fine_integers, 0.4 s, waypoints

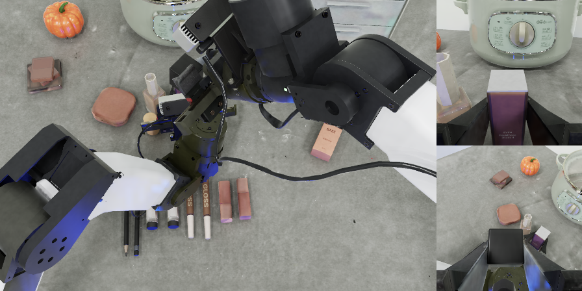R 345 22 291, 49 61 -62, 79 -62 1, 30. L 489 50 59, 96 18 -22, 19 -98 0, 32. Camera 21 -10 703, 48 0 -88, -1 -100 0
34469,2154,29078,-22756,-11202,-11112,2983,48864,5035,5919,-23587,-2300,-18828,3154

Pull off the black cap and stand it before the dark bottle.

34474,2179,29017,-22774,-11198,-11109,0,48661,5321,4954,-23503,-2311,-18594,4371
